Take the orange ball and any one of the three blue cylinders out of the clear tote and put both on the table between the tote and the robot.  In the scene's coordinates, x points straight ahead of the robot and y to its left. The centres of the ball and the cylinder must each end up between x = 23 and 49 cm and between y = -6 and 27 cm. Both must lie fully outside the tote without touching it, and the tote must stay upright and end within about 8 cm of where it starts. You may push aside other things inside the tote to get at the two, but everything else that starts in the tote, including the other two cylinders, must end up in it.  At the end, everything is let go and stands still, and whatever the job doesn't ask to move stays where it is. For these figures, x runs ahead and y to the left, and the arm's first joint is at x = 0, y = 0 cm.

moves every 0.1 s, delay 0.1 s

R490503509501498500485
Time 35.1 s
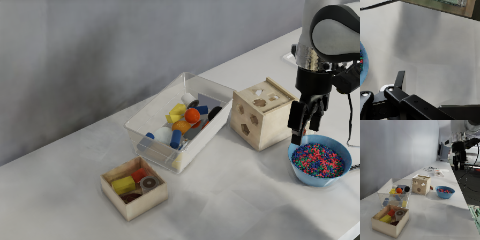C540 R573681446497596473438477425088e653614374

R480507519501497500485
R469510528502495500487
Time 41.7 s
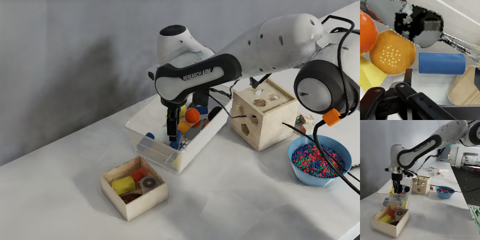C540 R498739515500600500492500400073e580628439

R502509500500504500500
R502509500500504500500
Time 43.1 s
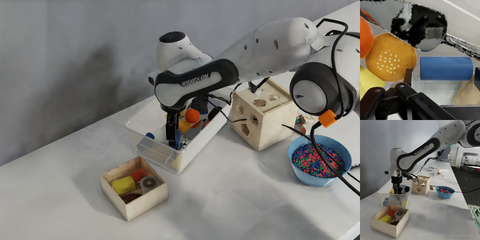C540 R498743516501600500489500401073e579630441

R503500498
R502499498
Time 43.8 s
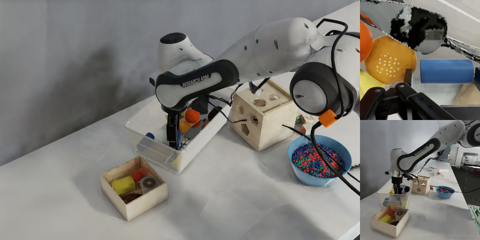C540 R498744516501600500489500401071e579630441

R501498499500500500460
R500499499499500500460
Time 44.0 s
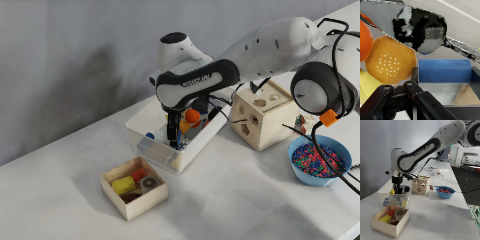C540 R499743515500600500489500401059e579630440

R500500499499500500460
R500500499499500500460
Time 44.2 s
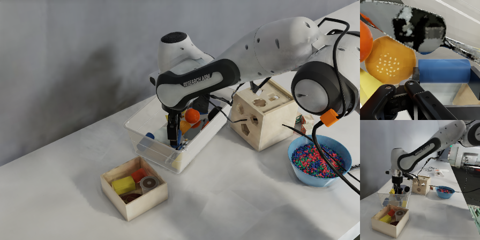C540 R499743515500600500489500401058e579629440

R500486499499500500460
R500472499
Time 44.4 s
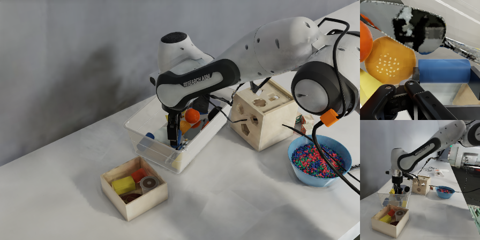C540 R499743515500600500489500401058e579629440

R500451499
R501435498
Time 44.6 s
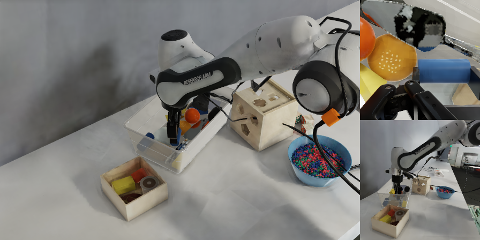C540 R498740515500600501489501401058e580628439

R503425495
R504421491
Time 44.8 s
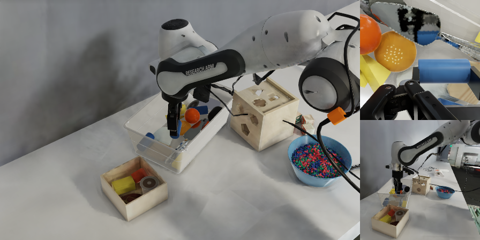C540 R499731515499600501489501401058e582625437

R512432476
R518443461
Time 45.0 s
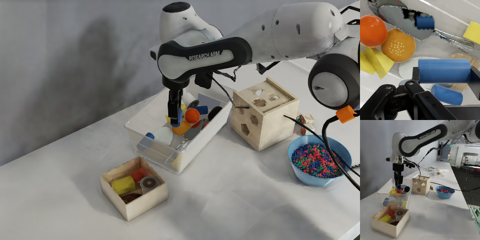C540 R500719514499600501489501401058e586621434

R522465451
R525482446
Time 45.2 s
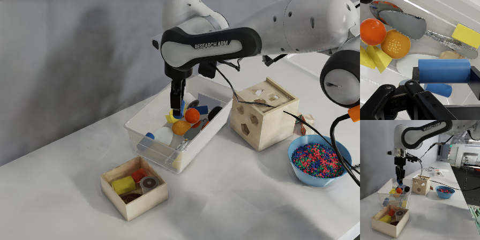C540 R501710510498600501489500401058e590617431

R527493446
R522498460
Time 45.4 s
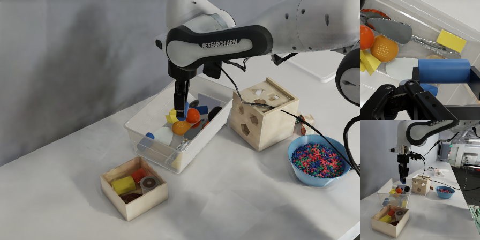C540 R504706502499600499489499401058e594614426

R521499463
R520499464
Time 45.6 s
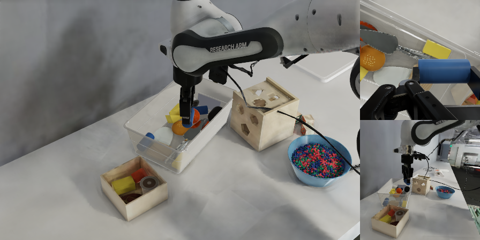C540 R508706496500600498489498401058e598611422

R520499460
R515498468
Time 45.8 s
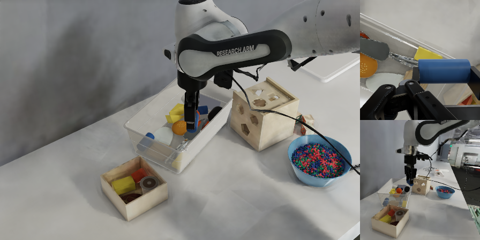C540 R511707490501600497489497401058e601609419

R516497467503500501490
R517497465503500501490
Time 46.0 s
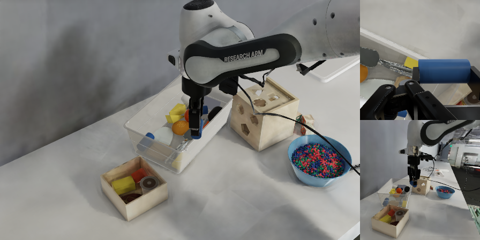C540 R514707485501600497489497401058e605607416

R520498461503500500490
R515498469
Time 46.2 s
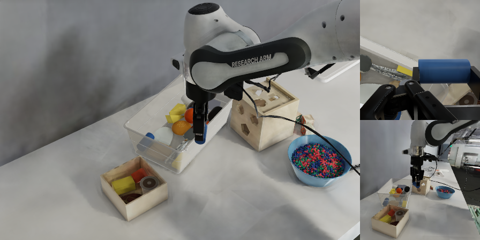C540 R516707479501600497489497401058e609606413

R515502469503500501490
R515507469503500501490
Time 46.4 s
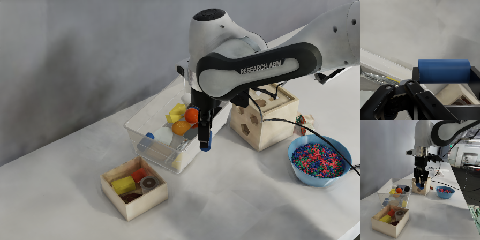C540 R519707474501600497489497401058e612605409

R517511465503500501490
R512508473
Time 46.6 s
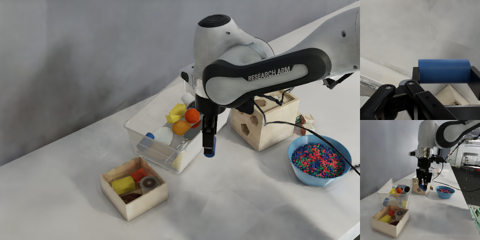C540 R522709469501600497489498401058e616604407

R509515476
R507522479
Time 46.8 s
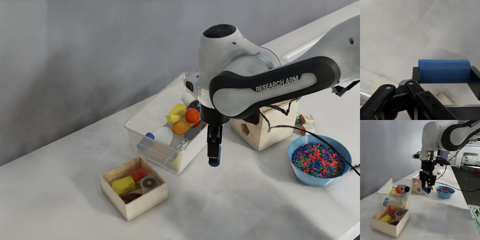C540 R524711464501600498489498401058e618604404

R507531479
R504524484
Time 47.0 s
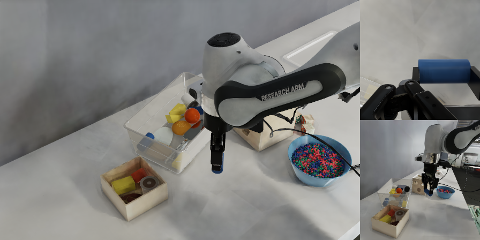C540 R526715461501600498489498401058e620604403

R501527489
R498530493
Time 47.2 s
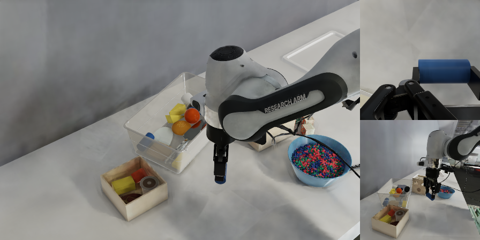C540 R528721458501600498489499401058e620604403

R496535495
R494529496
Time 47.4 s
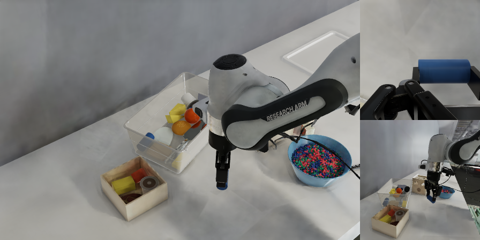C540 R530725457501600499489499401057e620604403

R491529499
R489527501
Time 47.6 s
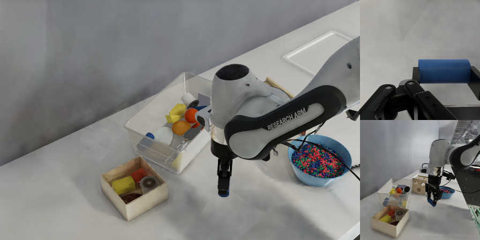C540 R531730456500600499489499401057e618604404

R488526503
R488524503
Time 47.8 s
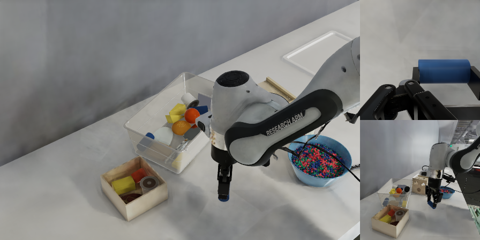C540 R531734455500600499489499401057e616604405

R488518503
R488514503
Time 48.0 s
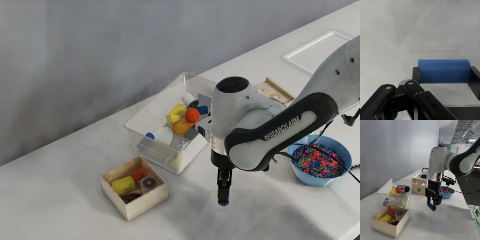C540 R531738455500600499489499401057e614604406

R488511504
R488510504
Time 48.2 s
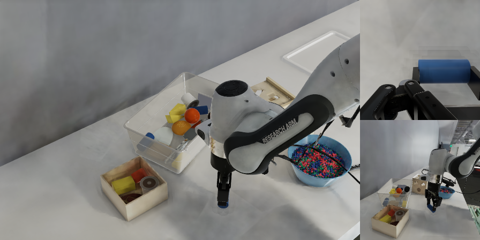C540 R531740455500600499489499401057e613605407

R488510504
R488511504
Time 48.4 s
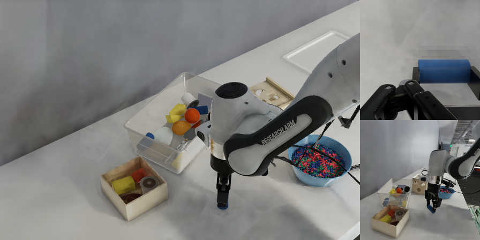C540 R531741455500600499489499401057e612605408

R489508504
R489507503
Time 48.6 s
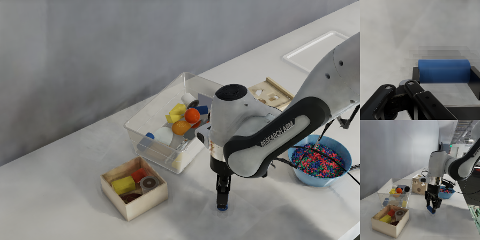C540 R531743455500600499488499401057e611605409

R489507504
R489505504
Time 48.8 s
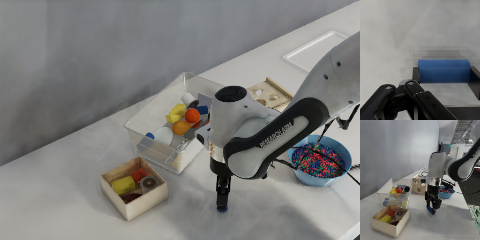C540 R531744455500600499488499401057e610605409

R489503504
R489502504
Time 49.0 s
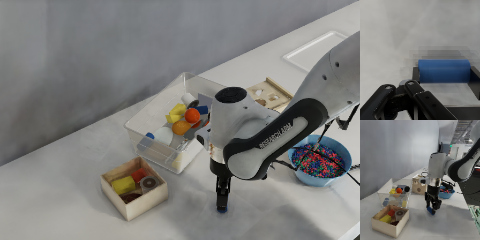C540 R531744455500600499488499401057e610605409

R489501504
R489501504
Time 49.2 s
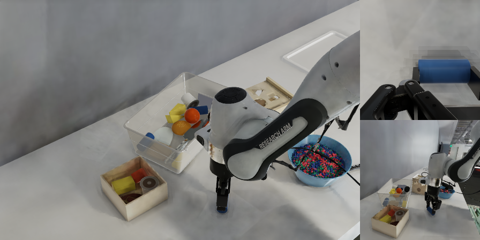C540 R531745455500600499488499401057e610605409

R489501504
R490501503
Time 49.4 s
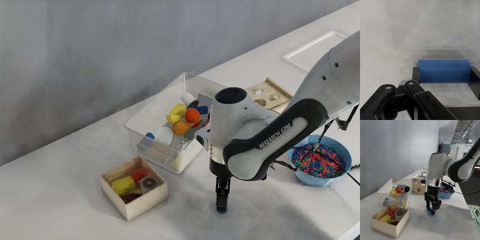C540 R530745455500600499488499401057e609605410

R491500503
R493500503
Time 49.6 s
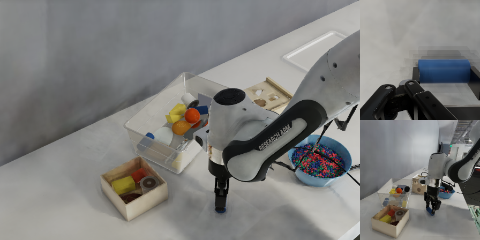C540 R529745455500600500489500401057e609605410

R496500503
R498500502
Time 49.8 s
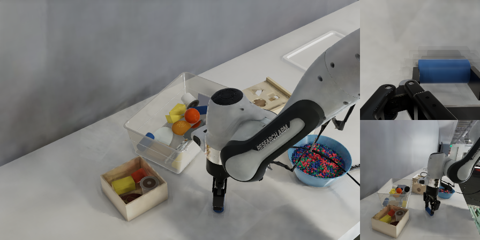C540 R528745456500600500489500401057e608606410

hold
R502500500
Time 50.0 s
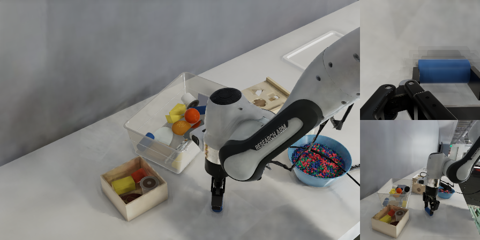C540 R527745456499600500489500401057e607606411

R503500499
R503500499
R503499499
R503499499
R503500499
R503500499
R503499499
R503499499500500499523
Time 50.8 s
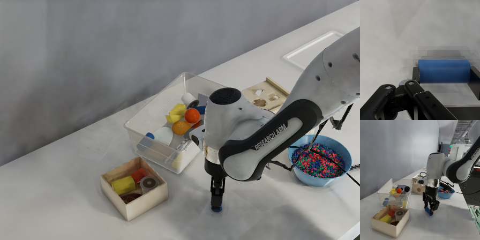C540 R527745456499600500489500401057e607606411

R503499499500500499523
R503499499500500499523
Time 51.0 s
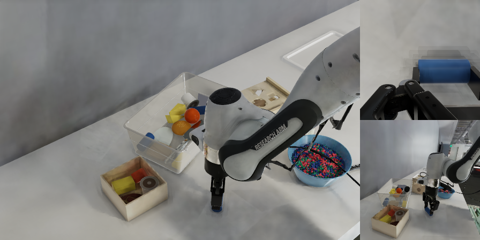C540 R527745456500600500489500401061e607606411

R501499500500500500516
R500498500500500500507
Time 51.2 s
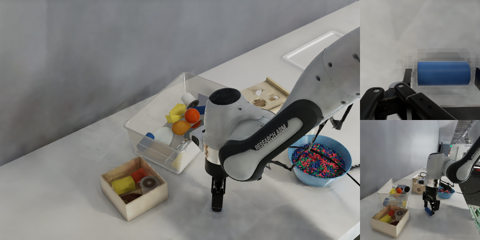C540 R528745456501600500489500401077e607606411

hold
hold
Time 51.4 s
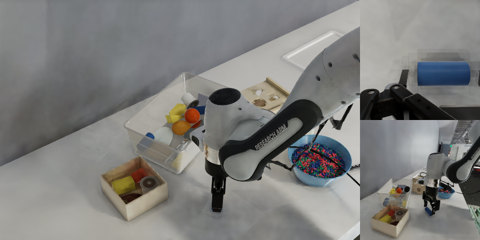C540 R528745456501600500489500401080e607606411

R500498500
R500498500
R500498500
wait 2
R500485500
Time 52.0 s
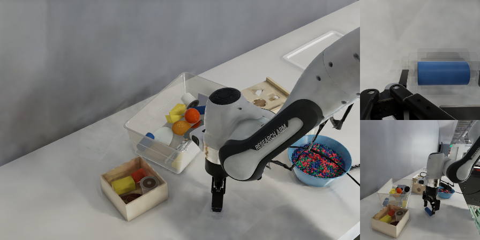C540 R528745456501600500489500401080e608606411

R500471500
R499450502500502501500
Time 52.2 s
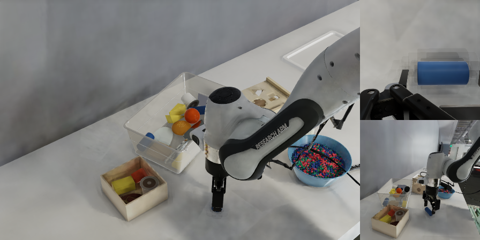C540 R528744456501600500489500401080e609606410

R498435503500503501500
R496427510500509501500
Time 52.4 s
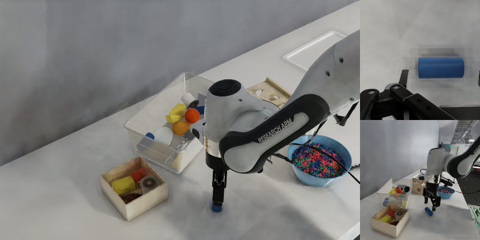C540 R528737456501600500488500401080e613605407

R495425516500514502500
R492435531499519502483
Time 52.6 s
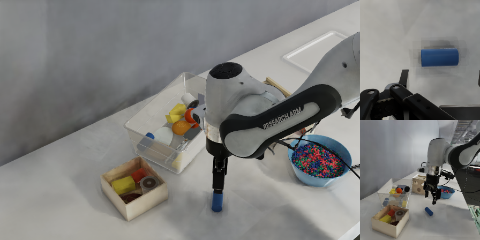C540 R528725458501600501484501401080e618604404

R489446545499523501483
R487468552498522501485
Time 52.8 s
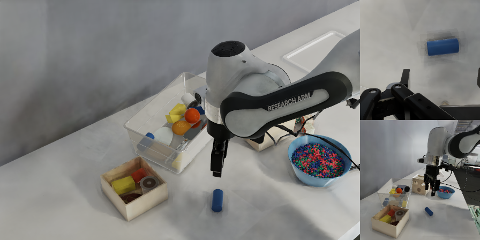C540 R528714462500600502474502403073e622604402

R484485553498521500495
R482499550497518499500
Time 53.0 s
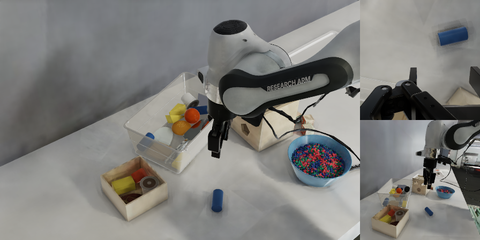C540 R528707469499600502463502407063e622604402

R480507549497518499500
R479510551497518499500
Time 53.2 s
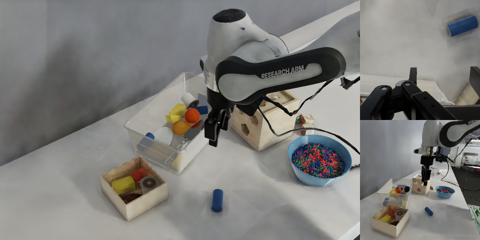C540 R527705476499600502454501411063e619604405

R480510548498517499500
R480510549498517499500
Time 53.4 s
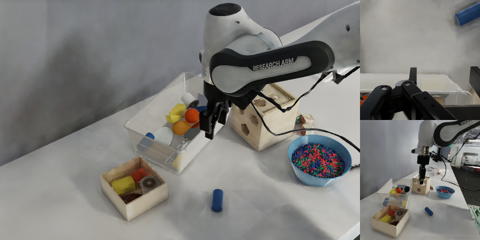C540 R525705483499600502446501416063e615605409

R480510550498517499500
R481510548498516499500
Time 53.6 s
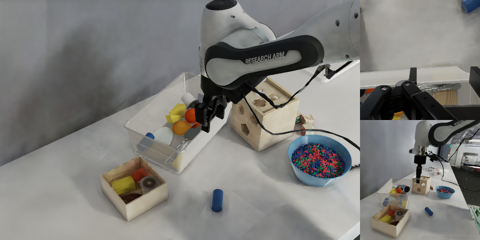C540 R524705489499600502438501421063e611605412

R481510550498517499500
R480510552498517500500
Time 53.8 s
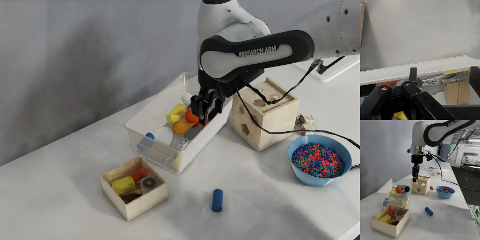C540 R523705496500600502432501427063e608607416

R480511551498517500500
R480512552498516500500
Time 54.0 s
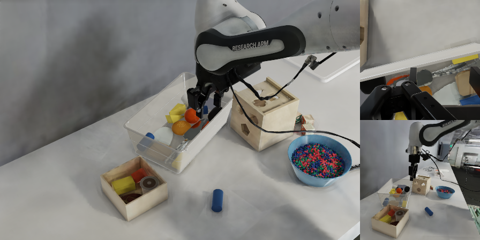C540 R521705503500600502425501434063e605608420

R479512553497516500500
R478513554497516500500
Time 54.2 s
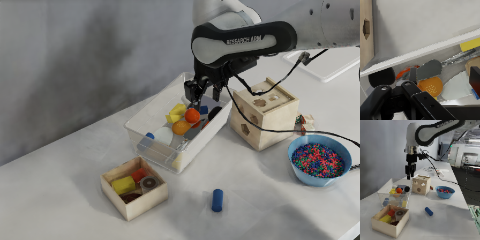C540 R520705509500600502420502440063e601610424

R480513541497512501500
R479517540497511501500
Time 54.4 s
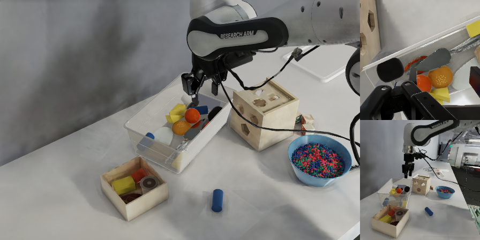C540 R519705517501600503415502447063e598613428

R478520541497511502500
R477522546496512502500
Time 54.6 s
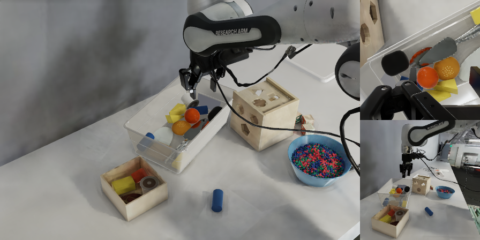C540 R518706522502600503413503452063e595615431

R479522537496509502500
R480531533496506502500
